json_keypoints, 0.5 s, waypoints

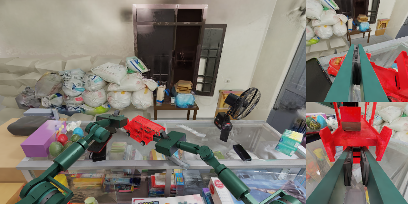R 704 -11 69, 63 73 -26, 75 -66 0, 12. L 856 193 112, 89 -29 -35, -31 -95 0, 0. Base. Camera 46 -1 614, 90 0 -44, 0 -100 0
{"right": {"points": [627.9, -98.2, 100.4, 691.8, -0.4, 68.8, 715.8, -21.3, 68.7]}, "left": {"points": [748.9, 228.1, 153.9, 852.5, 183.5, 111.9, 858.8, 202.5, 111.9]}, "base": [0.0, 0.0, 0.000]}

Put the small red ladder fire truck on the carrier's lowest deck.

{"right": {"points": [631.9, -93.4, 99.2, 689.3, 10.2, 68.5, 725.0, -20.3, 68.3]}, "left": {"points": [748.8, 226.9, 154.3, 851.7, 182.7, 110.1, 857.9, 201.7, 110.2]}, "base": [0.0, 0.0, 0.001]}
